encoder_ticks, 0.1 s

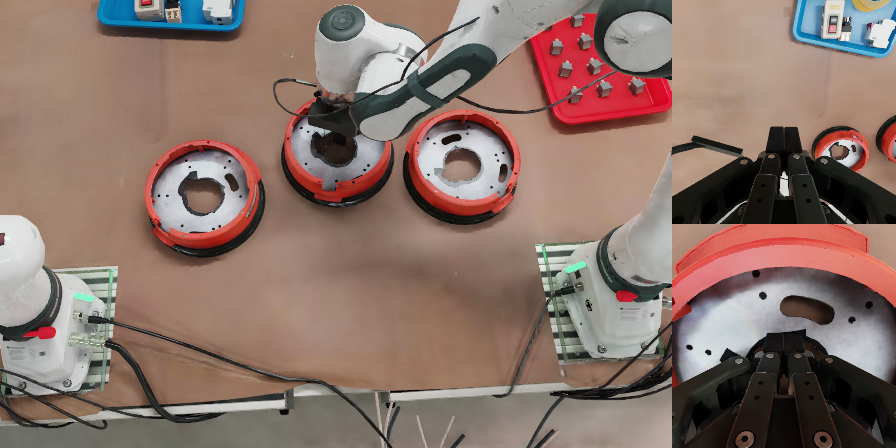R joints 32 30 24 -119 -23 145 93, 328 -35 27, 3 0 -100, -35 -94 -1, 0. L joints 5 3 -6 -88 -1 85 -5, 546 513 446, -8 0 -100, 6 -100 -1, 0. Camera -249 8 1085, 34 -2 -94, -7 -100 0
2409,2391,2320,699,1785,3696,3105,0,2109,2082,1981,1049,2040,3020,1993,0

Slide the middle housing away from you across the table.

2382,2433,2320,763,1801,3663,3050,0,2109,2082,1981,1049,2040,3020,1993,0
